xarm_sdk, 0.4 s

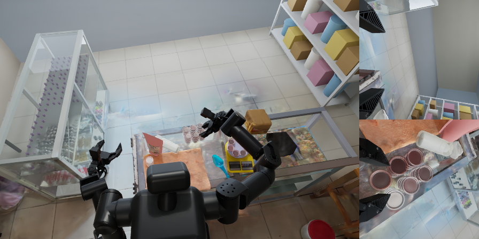R 532 -220 97, 19 46 -87, 92 -39 0, 58. L 480 337 138, 93 -26 -27, -27 -96 0, 103. Camera -176 -46 1328, 55 -2 -84, -6 -100 -1
right.set_servo_cartesian([531.7, -220.1, 96.8, -179.8, -29.9, 67.2])
right.set_gripper_position(481)
left.set_servo_cartesian([480.4, 336.9, 138.5, -179.5, -74.1, -16.0])
left.set_gripper_position(850)

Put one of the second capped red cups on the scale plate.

right.set_servo_cartesian([531.8, -219.6, 93.6, -180.0, -30.0, 67.3])
right.set_gripper_position(330)
